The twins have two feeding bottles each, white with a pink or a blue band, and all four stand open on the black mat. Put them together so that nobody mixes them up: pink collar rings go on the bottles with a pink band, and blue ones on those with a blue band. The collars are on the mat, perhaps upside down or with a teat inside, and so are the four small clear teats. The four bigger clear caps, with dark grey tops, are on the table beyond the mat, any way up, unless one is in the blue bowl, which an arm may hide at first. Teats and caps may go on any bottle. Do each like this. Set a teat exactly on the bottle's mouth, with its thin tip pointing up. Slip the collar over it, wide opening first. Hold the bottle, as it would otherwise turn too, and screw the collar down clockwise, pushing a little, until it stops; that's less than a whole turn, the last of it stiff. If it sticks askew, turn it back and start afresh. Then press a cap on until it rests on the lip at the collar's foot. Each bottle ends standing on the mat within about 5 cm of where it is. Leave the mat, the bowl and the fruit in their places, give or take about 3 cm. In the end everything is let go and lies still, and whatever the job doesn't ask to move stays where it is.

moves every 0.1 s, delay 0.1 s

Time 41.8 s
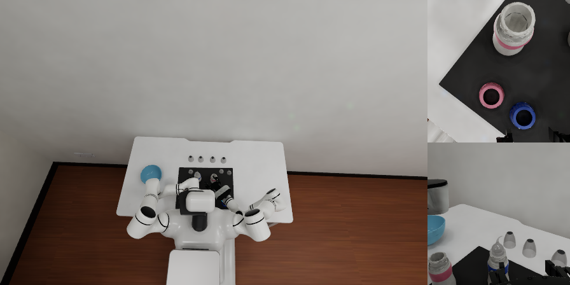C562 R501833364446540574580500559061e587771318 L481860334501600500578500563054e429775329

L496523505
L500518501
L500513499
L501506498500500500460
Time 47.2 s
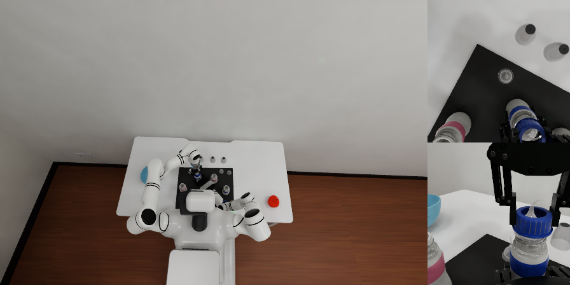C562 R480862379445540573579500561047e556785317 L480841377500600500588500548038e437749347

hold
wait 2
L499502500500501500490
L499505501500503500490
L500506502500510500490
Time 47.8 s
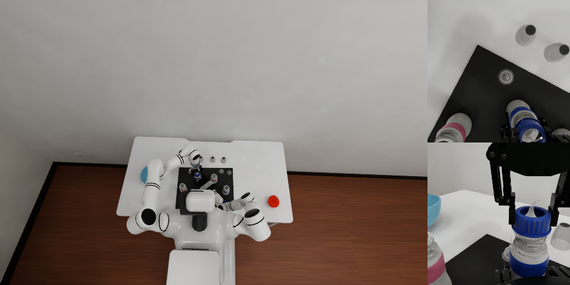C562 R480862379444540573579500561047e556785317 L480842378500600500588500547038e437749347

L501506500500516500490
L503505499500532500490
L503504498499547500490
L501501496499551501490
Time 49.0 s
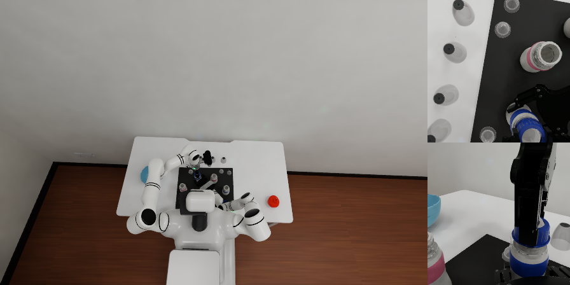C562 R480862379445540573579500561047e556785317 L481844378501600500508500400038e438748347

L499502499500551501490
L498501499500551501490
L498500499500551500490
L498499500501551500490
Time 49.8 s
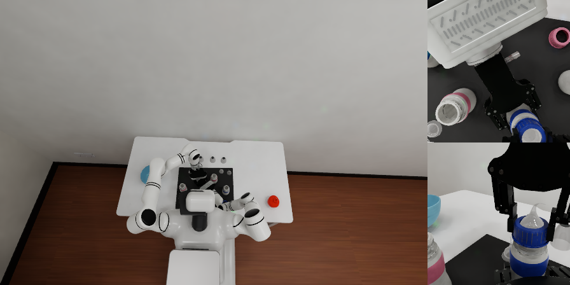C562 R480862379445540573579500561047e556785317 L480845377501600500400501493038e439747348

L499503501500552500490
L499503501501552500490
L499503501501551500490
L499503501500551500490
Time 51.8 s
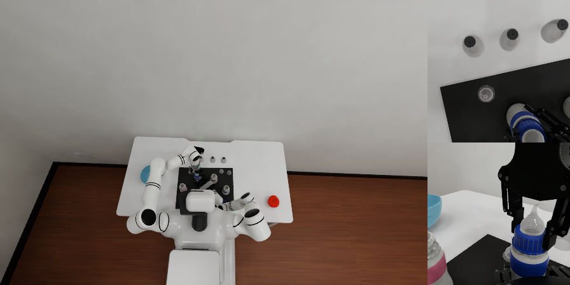C562 R479862379444540573579500561047e556785317 L480847378500600500597500477038e439747348

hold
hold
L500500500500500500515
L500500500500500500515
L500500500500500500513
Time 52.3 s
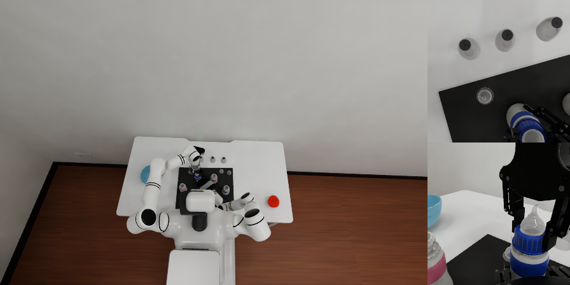C562 R479862379444540573579500561047e556785317 L480847378500600500597500474044e439747348

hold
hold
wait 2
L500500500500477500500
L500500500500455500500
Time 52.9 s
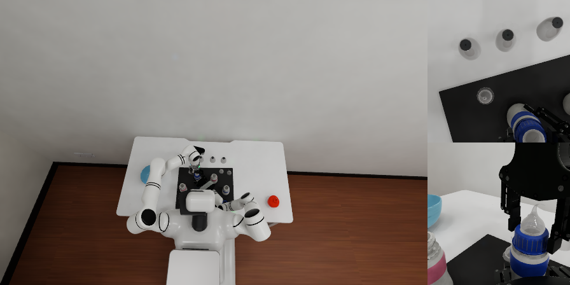C562 R479862379444540573579500561047e556785317 L480847378500600500598500482051e439747348

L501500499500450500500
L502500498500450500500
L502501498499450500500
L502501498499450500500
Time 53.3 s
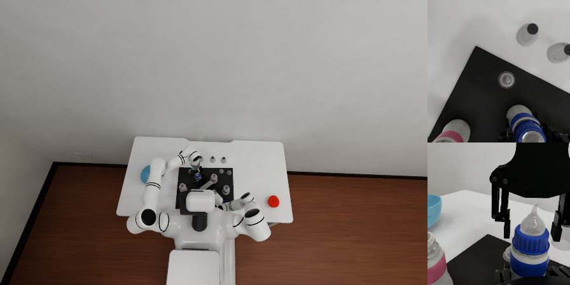C562 R479862379444540573579500561047e556785317 L479847378500600500583500555051e439747347

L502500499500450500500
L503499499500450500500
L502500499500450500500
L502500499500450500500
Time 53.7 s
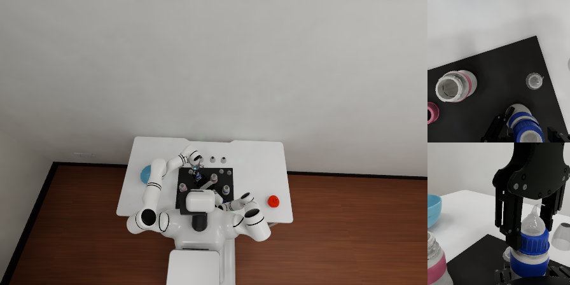C562 R479862379444540573579500561047e556785317 L479847378500600500520500598051e440748347

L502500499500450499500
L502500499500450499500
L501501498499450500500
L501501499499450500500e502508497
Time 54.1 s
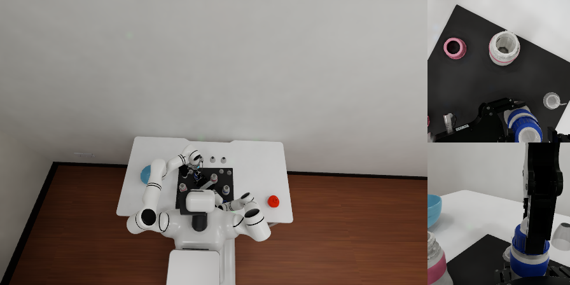C562 R479862379444540573579500561047e556785317 L480847378500600500445500584051e440749347

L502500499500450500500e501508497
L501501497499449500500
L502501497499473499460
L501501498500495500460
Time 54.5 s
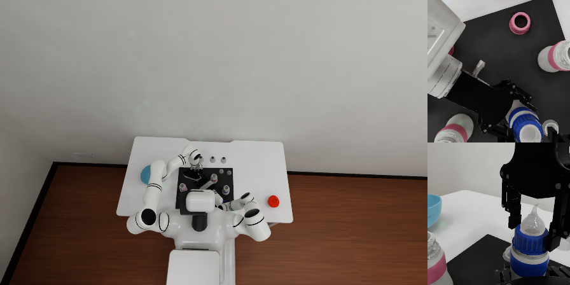C562 R479862379444540573579500561047e556785317 L480847378501600500404501527045e441751346

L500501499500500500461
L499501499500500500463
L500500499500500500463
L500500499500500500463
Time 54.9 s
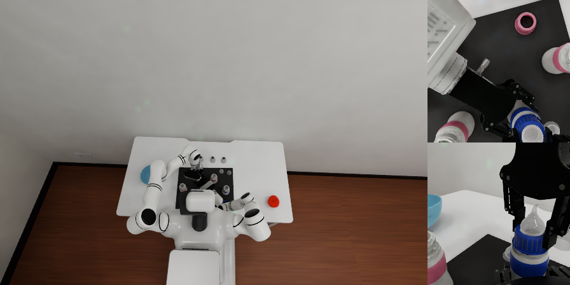C562 R479862379444540573579500561047e556785317 L480847378501600500403501525038e440751346

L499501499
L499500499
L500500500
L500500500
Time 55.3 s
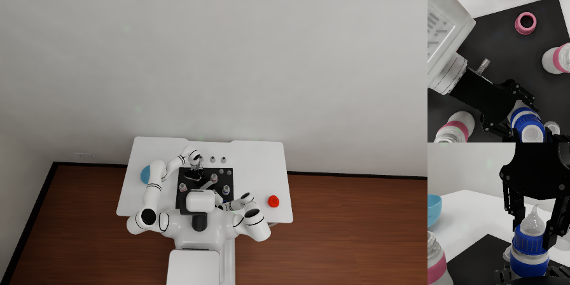C562 R479862379444540573579499561047e556785317 L480847378501600500403501525038e440751346

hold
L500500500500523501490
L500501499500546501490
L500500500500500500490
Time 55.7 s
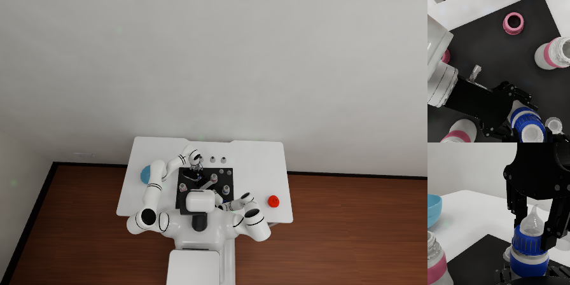C562 R479862379444540573579500561047e556785317 L480847378501600500412501547038e440751346

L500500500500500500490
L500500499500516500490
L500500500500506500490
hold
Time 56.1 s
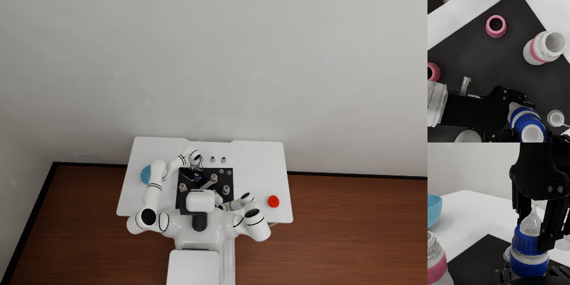C562 R479862379444540573579500561047e556785317 L480847378501600500417501556038e441751346

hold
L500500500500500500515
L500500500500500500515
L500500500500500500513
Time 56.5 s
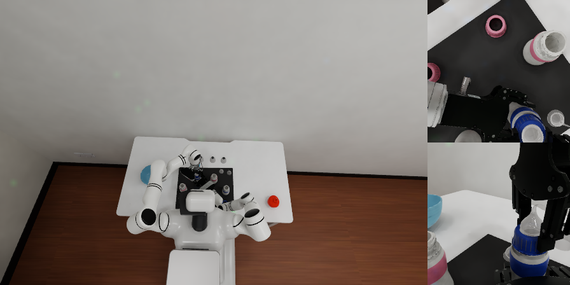C562 R479862379444540573579500561047e556785317 L480847378501600500417501556043e441751346

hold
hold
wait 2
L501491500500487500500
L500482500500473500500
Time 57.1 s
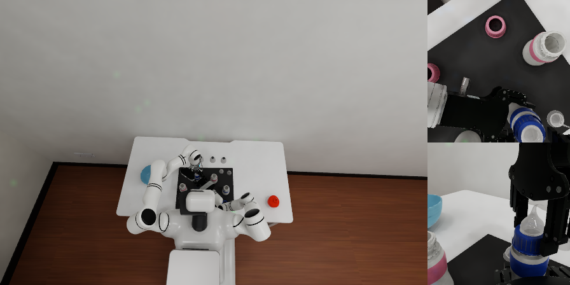C562 R479862379444540573579500561047e556785317 L480846378501600499415501552051e440750346

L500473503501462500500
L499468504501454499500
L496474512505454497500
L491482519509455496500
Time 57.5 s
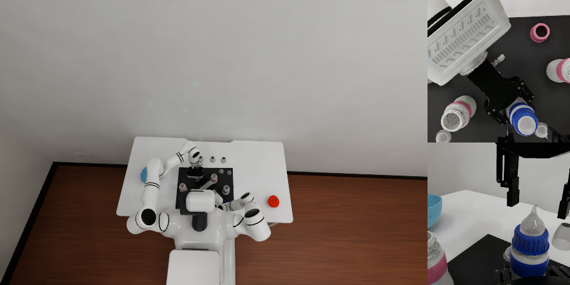C562 R479862379444540573579500561047e556785317 L480836379502600502400502494051e436747347

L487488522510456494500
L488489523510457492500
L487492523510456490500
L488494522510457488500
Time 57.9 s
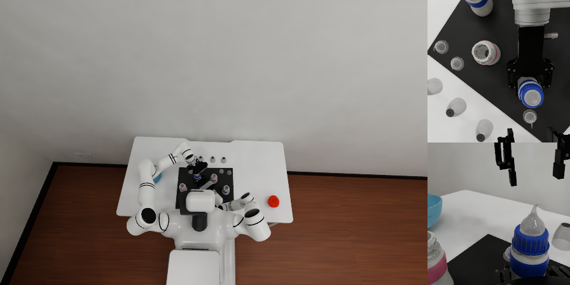C562 R479862379444540573579500561047e556785317 L476831387505598517427516433051e426749346

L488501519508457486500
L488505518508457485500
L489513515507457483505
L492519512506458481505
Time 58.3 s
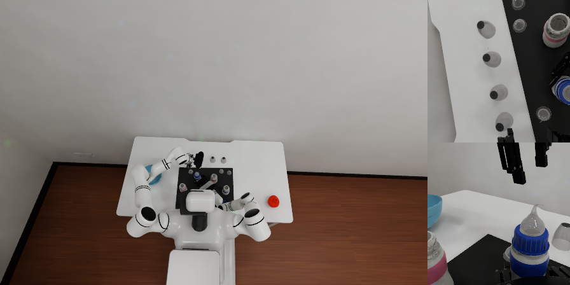C562 R479862379444540573579500561047e556785317 L471832396509594534488535407052e418757341

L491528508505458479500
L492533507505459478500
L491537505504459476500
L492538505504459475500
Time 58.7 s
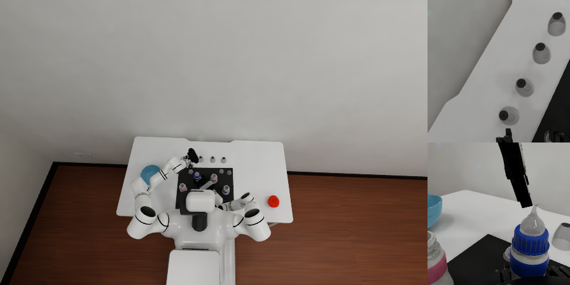C562 R479862379444540573579500561047e556785317 L467843401512587548556534424055e416772328

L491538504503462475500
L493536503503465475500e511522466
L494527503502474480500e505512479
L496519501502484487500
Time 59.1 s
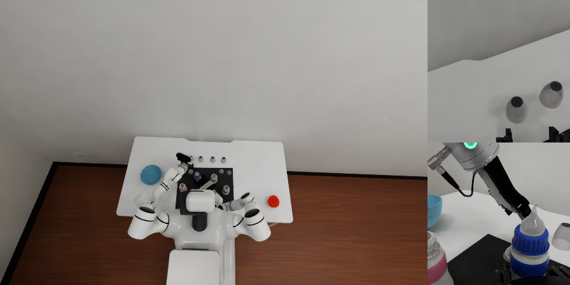C562 R479862379444540573579500561047e556785317 L463857403513580558594508467055e420784313

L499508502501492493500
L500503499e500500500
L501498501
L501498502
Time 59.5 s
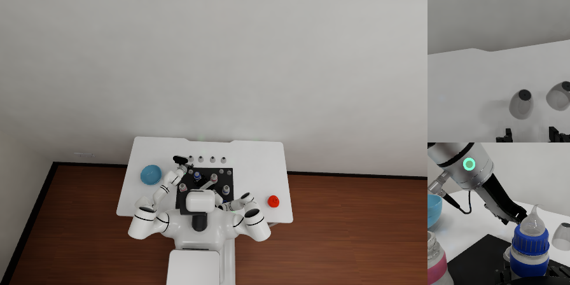C562 R479862379444540573579500561046e556785317 L462861403514579560597500477055e421786310

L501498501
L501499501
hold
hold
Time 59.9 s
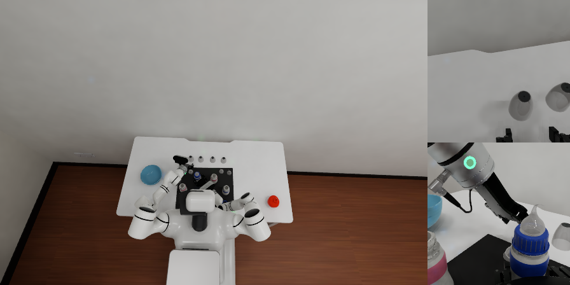C562 R479862379444540573579500561046e556785317 L463861403514579560597500477055e421785311

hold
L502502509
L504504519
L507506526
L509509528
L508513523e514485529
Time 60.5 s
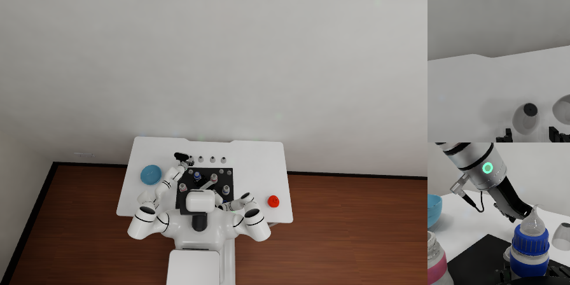C562 R479862379444540573579500561046e556785317 L464863411514579560597500477055e424783317

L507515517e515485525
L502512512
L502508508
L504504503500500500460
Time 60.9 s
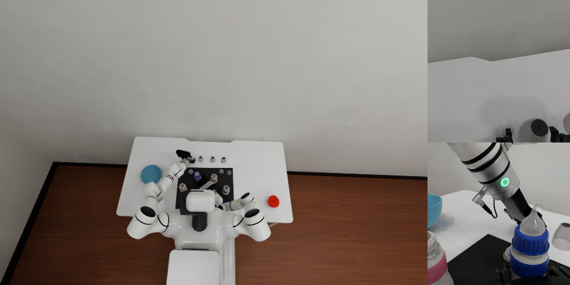C562 R479862379444540573579500561046e556785317 L465868418514579560597500477055e430778326

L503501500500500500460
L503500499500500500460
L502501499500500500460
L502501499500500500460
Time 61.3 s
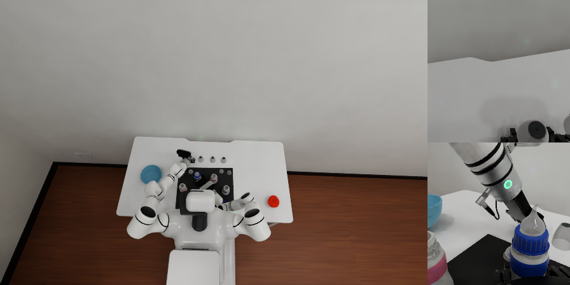C562 R479862379444540573579500561046e556785317 L466869418514579560597500478043e431778327

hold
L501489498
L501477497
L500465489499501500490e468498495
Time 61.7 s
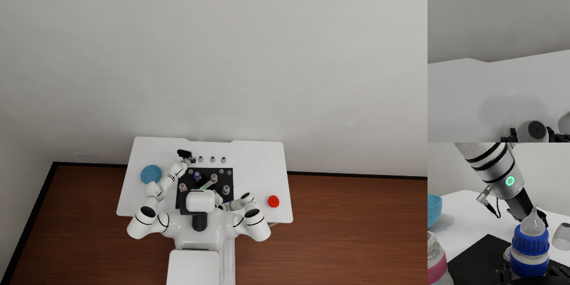C562 R479862379444540573579500561046e556785317 L467866418514579560597500477043e429778326

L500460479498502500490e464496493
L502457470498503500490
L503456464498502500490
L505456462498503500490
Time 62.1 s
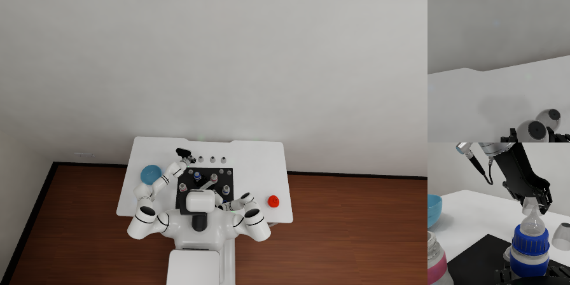C562 R479862379444540573579500561046e556785317 L469849408516580558597499474043e417777323

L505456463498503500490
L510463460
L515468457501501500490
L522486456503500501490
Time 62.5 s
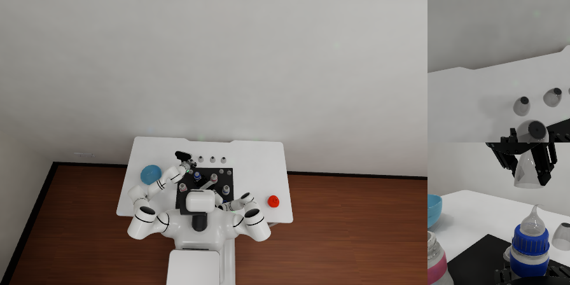C562 R479862379444540573579500561046e556785317 L473832392518581556596498472043e413777320

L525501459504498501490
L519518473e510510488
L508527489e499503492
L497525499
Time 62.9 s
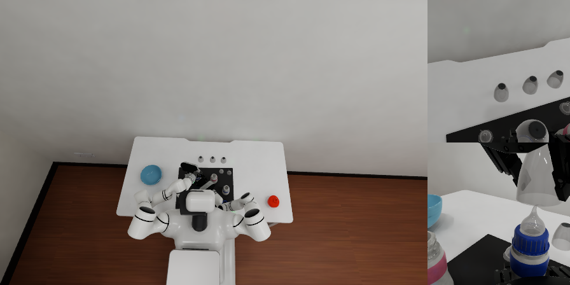C562 R479862379444540573579500561046e556785317 L481834379518579559596499472043e417782315

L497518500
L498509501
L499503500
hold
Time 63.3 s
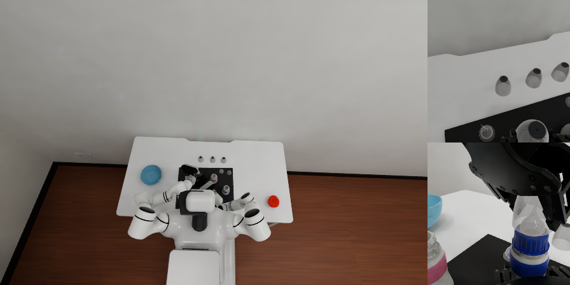C562 R479862379444540573579500561046e556785317 L480840379517579559596500473043e416782314

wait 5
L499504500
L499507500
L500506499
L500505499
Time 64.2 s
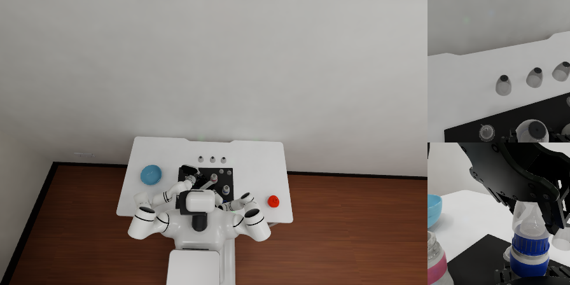C562 R479862379444540573579500561046e556785317 L480841379517579559596500473043e416783313

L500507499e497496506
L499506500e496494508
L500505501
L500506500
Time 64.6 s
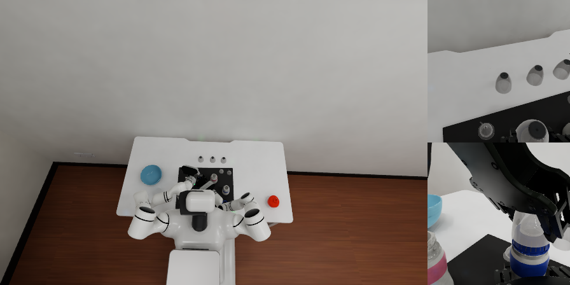C562 R479862379444540573579500561046e556785317 L480843378517579559596500473043e415782314

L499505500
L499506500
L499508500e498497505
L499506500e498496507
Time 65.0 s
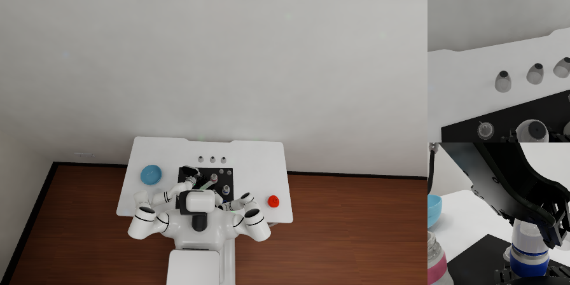C562 R479862379444540573579500561046e556785317 L480845378517579559596499473043e415782314

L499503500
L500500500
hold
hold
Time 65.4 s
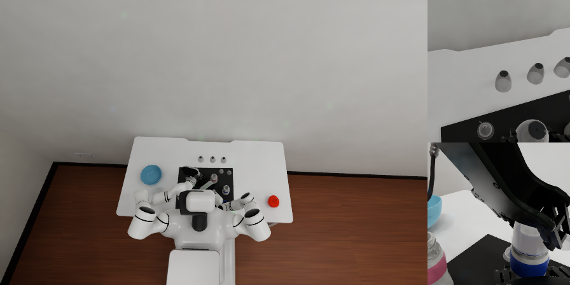C562 R479862379444540573579500561046e556785317 L481846379517579559596500473043e415781316

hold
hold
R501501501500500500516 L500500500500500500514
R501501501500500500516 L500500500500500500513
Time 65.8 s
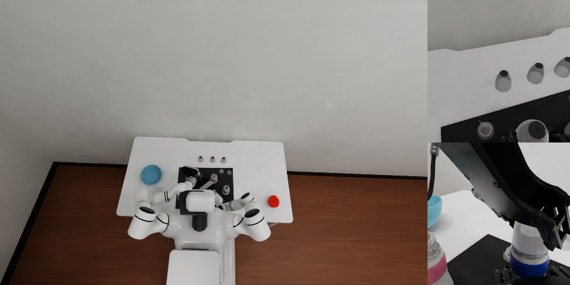C562 R479862379444540573579500561047e556785317 L481846379517579559596500473043e415781316

R501501501500501499514 L500500500500500500512
R499497502
R498496501
R499498501
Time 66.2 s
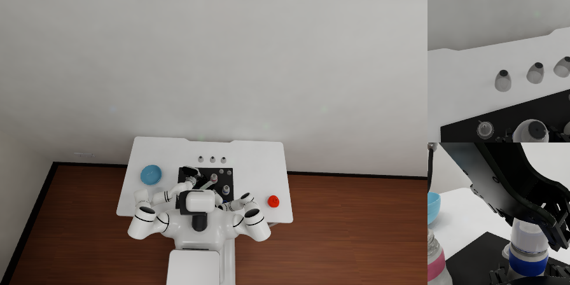C562 R480863379445541573580499561061e556785317 L481846378517579559596500473055e415781316

R500499501
R508494493 L499493496
R514489483 L497486491
R521487476498499500500 L496479489499499499500
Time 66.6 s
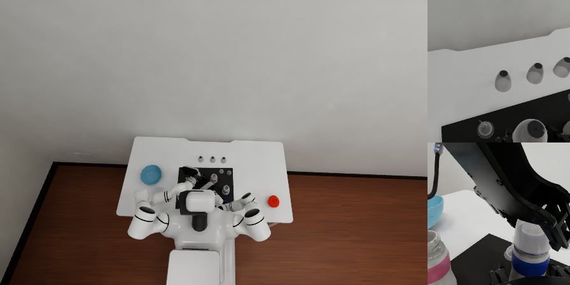C562 R480860376444540573579500561061e559784317 L480844377517579559596500473055e415780316

R523486473496498500500 L494477489498497499500
R522479464491494499500 L493473499494492497500
R520473455486491499500 L493471508489487495500
R521473463481494494500 L494473517486483494494
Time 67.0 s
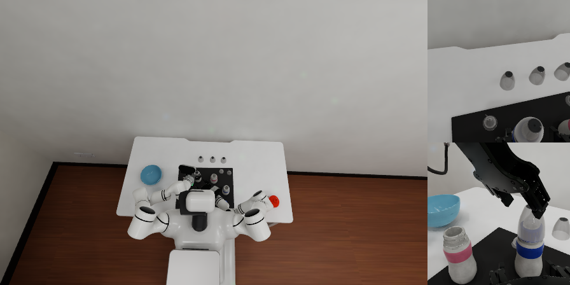C562 R486852361439546564575507566061e572778320 L477834376514582555598496482055e416779319

R524477473478497488500 L495478520484481495494e524478538
R520480486478503485500 L491493517483482498492e522476535
R519485496480506481500 L488505514484484501495
R517488497482505479496 L486519506485487503494
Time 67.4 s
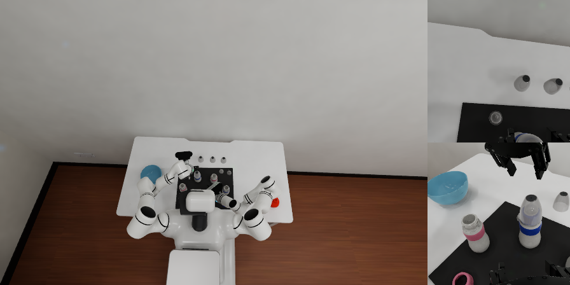C562 R493843351448573545576515563061e577758334 L473829383505592538599490510048e424772331

R517489495483504478500 L490525502488492504500
R519494491486499476495 L493523499491495503500
R519499487487493476500 L495517499494496502500e504492507
R521510480488483478500 L498510499496498501500e501492506
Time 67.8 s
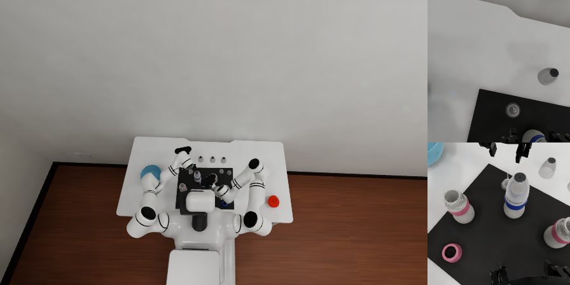C562 R501841347477594526580504560056e559736347 L469837384497597523597498522043e429769335

R520517475489475480500 L498504500
R520524470490472485500
R515525470491471491500
R513521477493478494500
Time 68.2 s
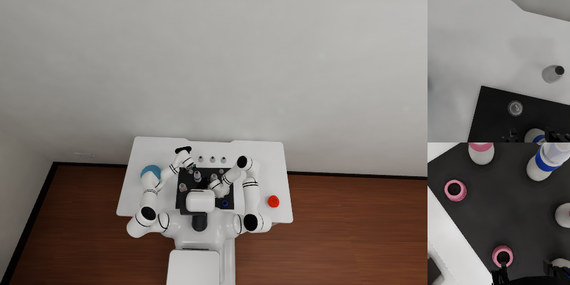C562 R509849337496600507552496585056e546727348 L468839384496598521597499524043e429767337

R508514484494485496500
R503507492497493498500 Le497495504
R501502497 Le497495504
L499499502
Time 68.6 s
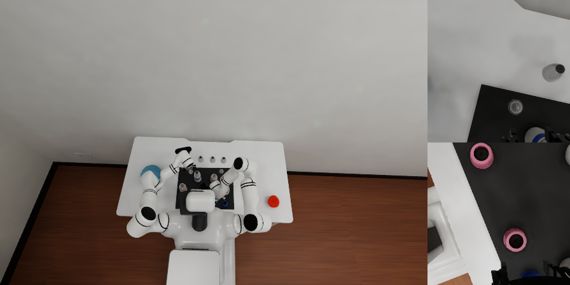C562 R512854332500600500536500593056e543730348 L468839384496598520597499523043e429767337

hold
hold
hold
R496505501 L499512503
R491511502 L499523506
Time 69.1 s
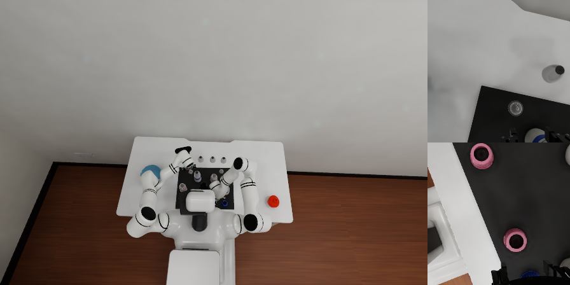C562 R512854332500600500536500593056e542731348 L468840385496598521597499523043e429766337

R486517503 L498535507
R484521502 L497541508
R488522500 L496542508
R493521498 L497540507499499501500e515500501
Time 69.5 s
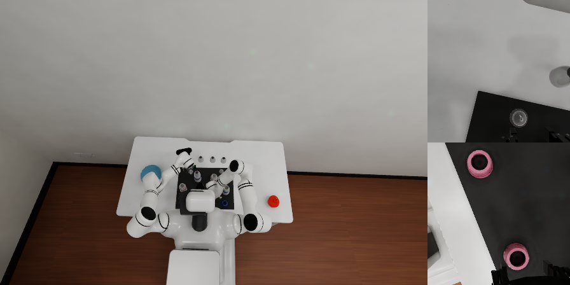C562 R507861335500600501536499593056e538736347 L467853389496598521597499523043e431769336

R498519498 L499534506e516498503
R499518498 L501527506
R500514498 L500521503
R500509498 L501516501
